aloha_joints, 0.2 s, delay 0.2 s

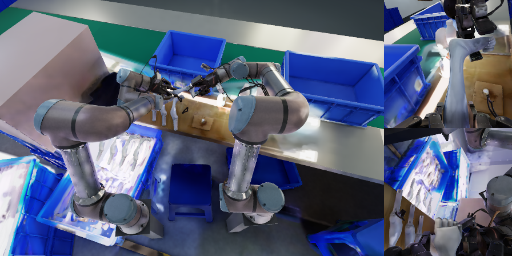R joints 83 -69 91 -77 -31 -41, 565 -12 248, -17 89 -42, -14 40 91, 67. L joints 75 -66 105 -158 -137 -113, 615 73 198, 13 -79 -60, -98 -2 -18, 37. Camera -180 22 1066, 53 -3 -85, -7 -100 -1
[1.303, -1.151, 1.829, -2.754, -2.392, -1.980, 0.42, 1.446, -1.198, 1.583, -1.349, -0.538, -0.719, 0.77]

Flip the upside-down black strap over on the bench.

[1.303, -1.149, 1.830, -2.755, -2.390, -1.980, 0.23, 1.446, -1.202, 1.584, -1.348, -0.538, -0.719, 0.77]
